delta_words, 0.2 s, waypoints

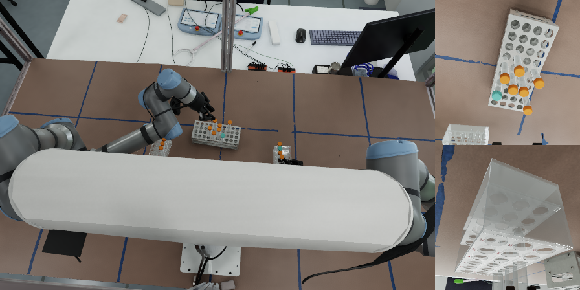R 311 1282 507, -34 54 77, -91 0 -40, 15. L -23 1114 663, 50 86 4, -8 0 100, 36. Camera 1394, 0 91 42, 100 0 0

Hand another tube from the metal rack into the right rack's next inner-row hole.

R down 5 tipaway 0 close 15 L left 1 down 1 near 2 tipaway 1 ccw 9 tipright 8 close 1
